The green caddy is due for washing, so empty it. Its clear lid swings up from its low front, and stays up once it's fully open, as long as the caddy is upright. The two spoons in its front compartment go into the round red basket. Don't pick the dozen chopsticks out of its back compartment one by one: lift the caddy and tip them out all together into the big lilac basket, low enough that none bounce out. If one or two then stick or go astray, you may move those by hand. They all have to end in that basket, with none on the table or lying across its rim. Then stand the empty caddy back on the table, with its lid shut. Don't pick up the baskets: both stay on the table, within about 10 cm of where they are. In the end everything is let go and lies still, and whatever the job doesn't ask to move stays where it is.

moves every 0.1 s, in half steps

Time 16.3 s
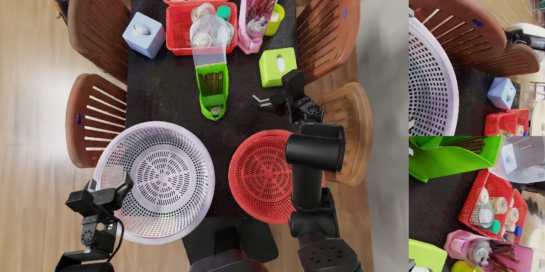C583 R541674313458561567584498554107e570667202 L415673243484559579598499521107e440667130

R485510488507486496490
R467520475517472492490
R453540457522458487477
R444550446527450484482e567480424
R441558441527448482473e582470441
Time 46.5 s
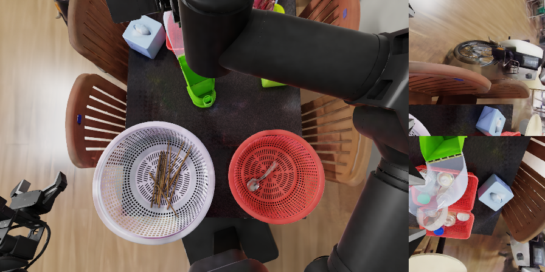C583 R480614342477581554485442580054e557569264 L370660243484558579598499521107e403653132

R485574550496500499500
R485582556
R490572547
R492560537496502499500
R504526499506500502500
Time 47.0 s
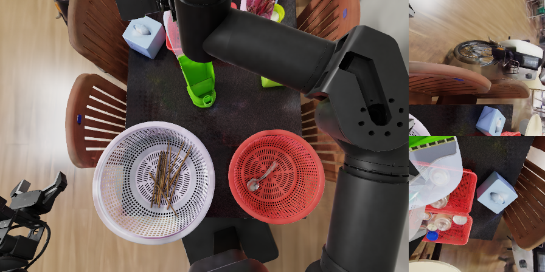C583 R476629353477581554484443580054e551578267 L370660243484558579598499521107e403653132

R520502464513500505500
R529488435518500509500e591516499
R532486424524500510500e596528496
R529500411526498513495
R533510405528496513495
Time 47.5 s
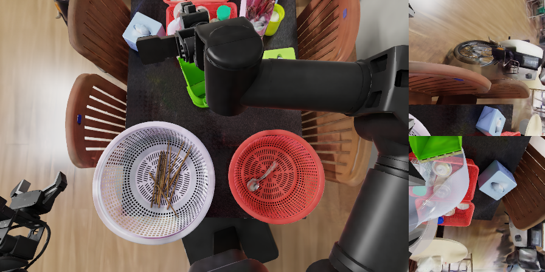C583 R484627337471565570491425565051e570584266 L370660243484558579598499521107e403653132

R534524408528496513495
R536534408526498513500
R538550409523500514500
R540558411523500516500
R551582414515504521518
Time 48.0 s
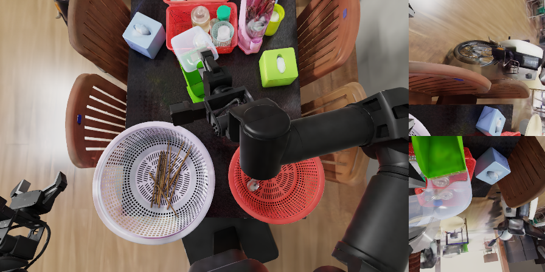C583 R493635316464539585503410543051e586605260 L370660243484558579598499521107e403653132

R558596418514506524518
R550624443507508529534
R536642466500508531525
R530650497493510525529
R524652512491510520518
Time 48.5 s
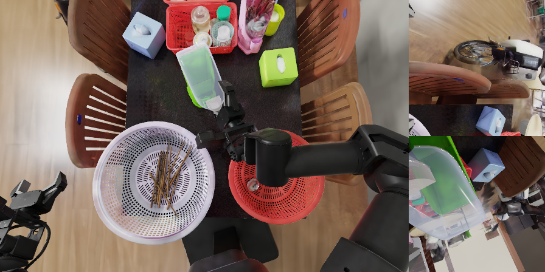C583 R501663307461523589531412536095e598626245 L370660243484558579598499521107e403653132

R512638524492508516513
R503632528491506510506
R496604530497504503500e471554484
R492586529e469548486
R493568527
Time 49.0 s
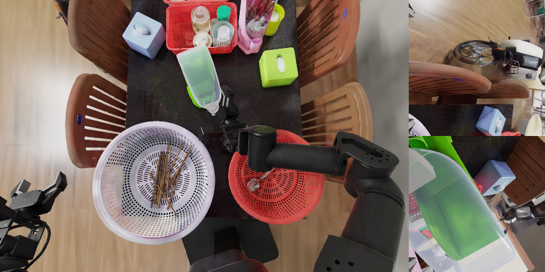C583 R500689315461523589538416538105e593638241 L370660243484558579598499521107e403653132

R495554528
R498530514
R503512505
hold
hold
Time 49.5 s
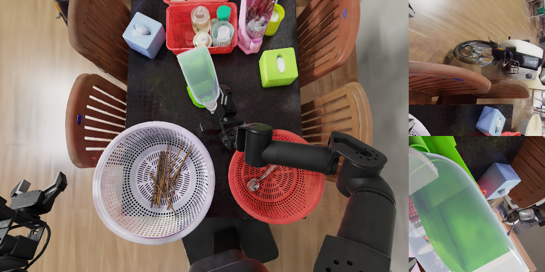C583 R499695317462523589538416538105e590640241 L370660243484558579598499521107e403653132

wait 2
R511496480
R521490458498500499500
R534468434487502501500
R539446421481504503500
R532438434484502504500
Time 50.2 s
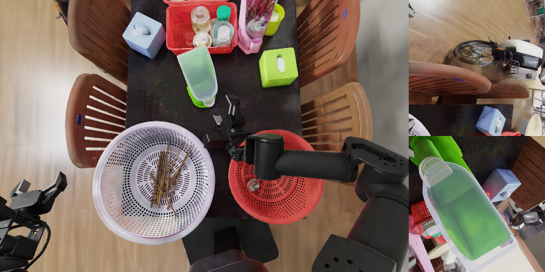C583 R506687304463531588539420545105e599635238 L370660243484558579598499521107e403653132

R524450446487502503500
R513472472493502502500
R502488492
hold
hold
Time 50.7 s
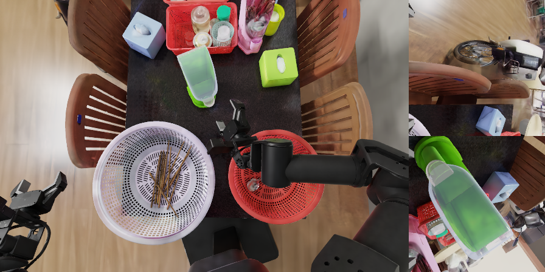C583 R508683299464535586541422548105e603631236 L370660243484558579598499521107e403653132

hold
hold
hold
hold
hold
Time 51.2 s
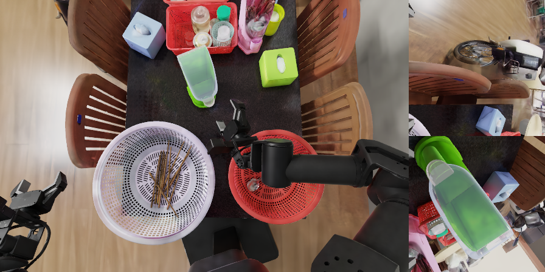C583 R508683299464535587541422548105e603631236 L370660243484558579598499521107e403653132

hold
hold
hold
hold
hold
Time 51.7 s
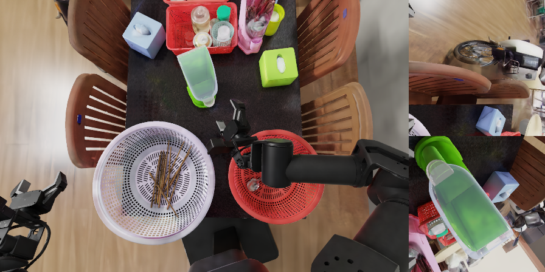C583 R508683299464535587541422548105e603631236 L370660243484558579598499521107e403653132

done
